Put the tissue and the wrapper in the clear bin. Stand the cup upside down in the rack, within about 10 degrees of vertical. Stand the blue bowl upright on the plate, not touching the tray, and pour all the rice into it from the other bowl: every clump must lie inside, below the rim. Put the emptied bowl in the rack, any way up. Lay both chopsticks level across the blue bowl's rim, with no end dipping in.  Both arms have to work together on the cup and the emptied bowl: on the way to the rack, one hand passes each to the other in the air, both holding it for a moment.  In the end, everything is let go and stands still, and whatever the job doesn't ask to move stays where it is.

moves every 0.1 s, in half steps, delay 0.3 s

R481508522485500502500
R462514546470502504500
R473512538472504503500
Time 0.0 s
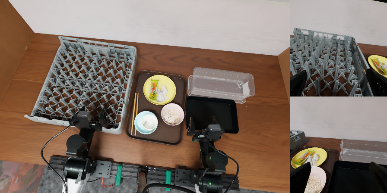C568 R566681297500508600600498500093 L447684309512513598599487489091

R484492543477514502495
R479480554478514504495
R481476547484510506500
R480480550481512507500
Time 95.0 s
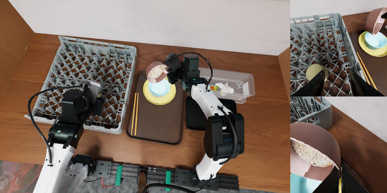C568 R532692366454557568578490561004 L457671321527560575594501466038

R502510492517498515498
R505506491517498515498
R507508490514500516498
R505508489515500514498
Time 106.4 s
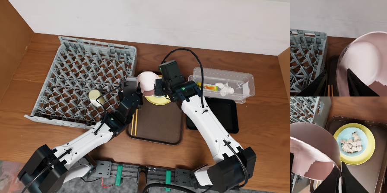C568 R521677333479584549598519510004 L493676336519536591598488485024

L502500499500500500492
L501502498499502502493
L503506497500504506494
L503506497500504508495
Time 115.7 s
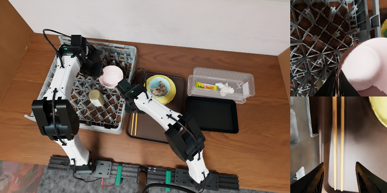C568 R493715316495600508600505493048 L450690356529593522592479467004

R510532486495498495500 L499530489494500507497
R510532488 L499532489494500507497
R510534488 L499534489495500505497
R510534486495500496500 L499534487495500505497
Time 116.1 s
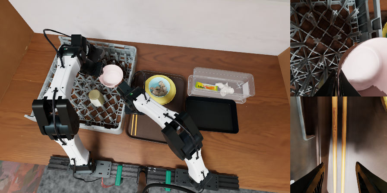C568 R492720315496600507600505494048 L449690357528593524592481467004

R512534487495500496500 L499532487495500505497
R512528487 L499528487495500505497
R513522485495500496500 L501526488495500505497
R512520487 L501524490496500505497
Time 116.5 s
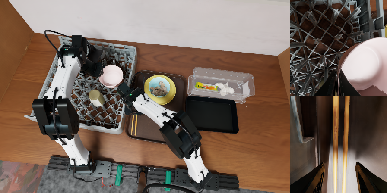C568 R492723316495600507600505494048 L449692357528593523592481467004

R512520487 L499524489496500505497
R512520487 L499524487495500505497
R511518489 L499522487495500505497
R509514490 L501520488495500505497
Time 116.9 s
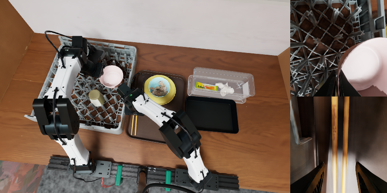C568 R492724316496600507600505493048 L449692357528593524593481467004

R506510493 L501522488495500505497
R506508493 L499520487495500505497
R504508493 L499522487495500505497
R504508495 L499520487495500505497
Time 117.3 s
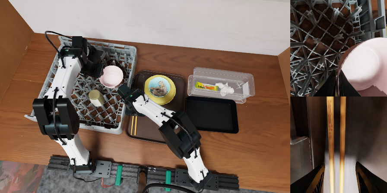C568 R493725315497600507600504493048 L449692357528593524593481468004

R504508495 L501522488495500505497
R504508495 L501522488495500505497
R504508495 L499520487495500505497
R504508493 L499520487496500505497
R504508495 L501522488496500505497
R503506497 L499522487495500505497
R501504496 L501518488496502505497
R501504496 L501518490496502505497
R501504496 L501518490496502505497
R501504496 L501518490496502505497
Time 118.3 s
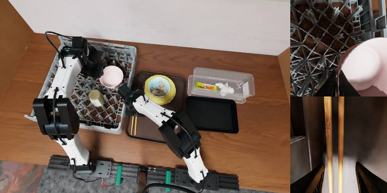C568 R493725314497600506600503493048 L449693357528593523593481468004

R501504496 L501518490496502505497
R501504496 L501518490496502505497
R501504496 L501516490496500505497
R501504496 L500510494
R501504496 L501504496
R501504496
R501504496 L502500499500500500506
R501504496 L502500501
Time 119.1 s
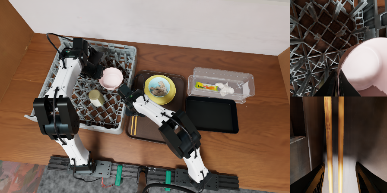C568 R493725314497600506600503493048 L448695356526594522593482469004

R501504496500498500495 L502500501500500500527
R501504496498498499495 L502500501500500500527
R501504496498498499491 L502500501500500500514
R501504496498498499491
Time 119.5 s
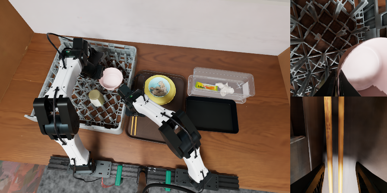C568 R493725314497600506600503493047 L448695356526594522593482469016

R499502498498500499491
R499502498498500499491
R501504498500498500491
R502502499500498500491
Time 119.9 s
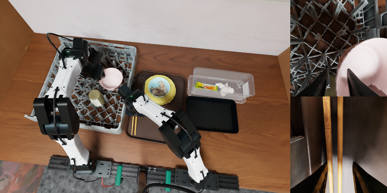C568 R493725314497600506600503493035 L448695356526594522593482469030

R502504499501498498491
R505504497499500498491
R507504498499500496491
R509504498499500496491
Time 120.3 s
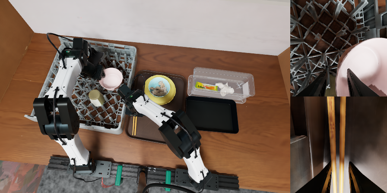C568 R492725314496600506600505493024 L448695356526594522593482469030

R509504498500500494493
R511504499500500494494
R511504499500500494495
R511502499500500494495
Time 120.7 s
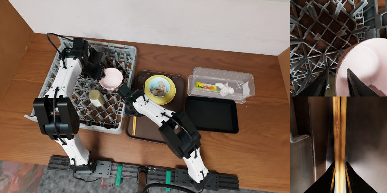C568 R491725314494600506600506494014 L449695356526594522593482469030

R511502499500500494506
R511504499
R510504501
R511504499
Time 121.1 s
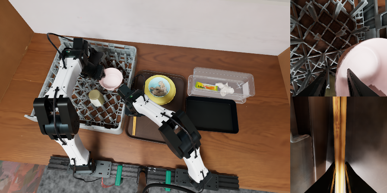C568 R491725314494600506600506494014 L449695356526594522593482469030

R511504499
R511502499
R511502499
R511502499
R516460502 L490458499
R522416504 L478418496
R523376515 L471388492508502500500
R514344533515498506500 L464384488517502498500
R501362542522498512500 L471418486515502498500
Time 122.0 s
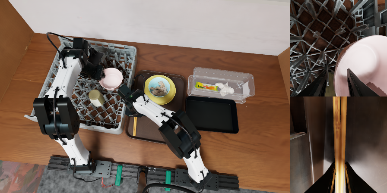C568 R495724311500600500600500493014 L449691354526595517593480470030

R516376563523492515500 L480428474528502497500
R536396572517488513500 L488436459540502497500
R538416565514488510500 L491450452532502496500
R542432574516482511500 L492460446526502495500
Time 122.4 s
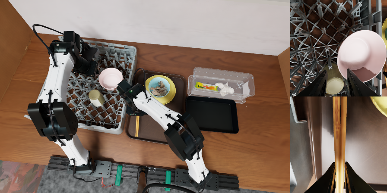C568 R496711312500600499600500495014 L444682353525594522594483470030

R544448574512476508500 L492474452528502495500
R550456582512472508500 L493482444528502495500
R556468588510472507500 L493476442530502496500
R559478585507468504500 L493472442532504496500
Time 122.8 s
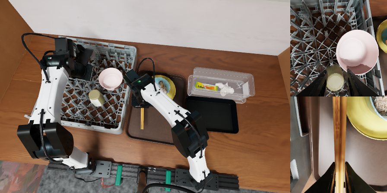C568 R503705320497600501600503501014 L443677347525589539594488468030

R556478584507468504500 L493476444530504496500
R556476584509466505500 L495480445530504496500
R558474584509468505500 L497482445530504496500
R555474580509468505500 L497484445530504496500
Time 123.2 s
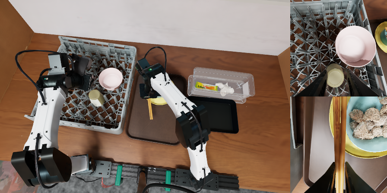C568 R512706333495600500599505512014 L441675339525580554594492467030

R539474561509476505500 L499486460522504496500
R530484548509480505500 L500486456524504496500
R525490538509484505500 L500488456526504497500
R525494536509486505500 L499488450526504497500
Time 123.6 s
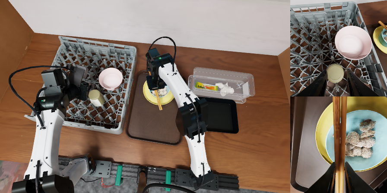C568 R520707344494600499597506524014 L440673332526571566594496467030

R525488530508490502500 L502488463521506498500
R517488528510494503500 L502494478511506499500
R512488524510496503500 L504498487504506499500
R511490520510498503500 L503500490504504501500
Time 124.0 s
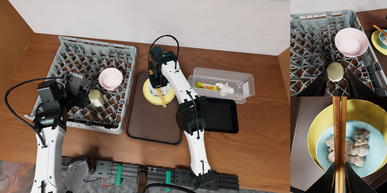C568 R522709346493600497595507530014 L439671327526563574595499468030

R513496514506498502500 L502500492
R514500508 L500500492
R514498510 L500498492
R514500508 L500498492
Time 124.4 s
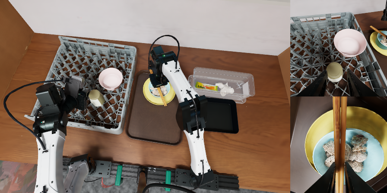C568 R522712348492600499594508532014 L440671326527561575594499467030

R517494507 L500498492
R517494507 L500498492
R516494509 L500498492
R516494509 L502498492
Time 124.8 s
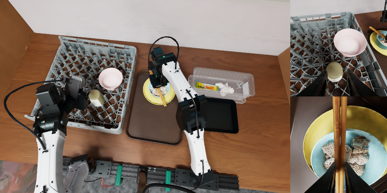C568 R522713348492600500594508532014 L440671326527561575594499467030

R516494509 L501498496
R516494509
R517494507
R517494507
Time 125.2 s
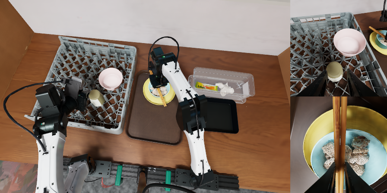C568 R522713348492600500594508532014 L440671325527560575594500466030

R511494505504500499519
R505494504504500499519
R505488504504500499511
R506478510506500500500
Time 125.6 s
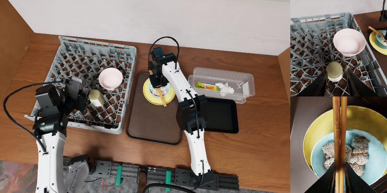C568 R522714348492600500594508532021 L440671325527560575594500466030

R506436514508502500500
R505394520508500500500
R503362526520500503500
R504356530531500509500
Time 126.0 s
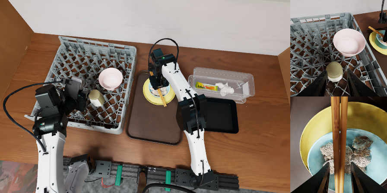C568 R522714347492600498594508532031 L440671325528560575594500466030

R522380502529502506508
R535382485534502505508
R549382466542502505511
R561384459548502507508
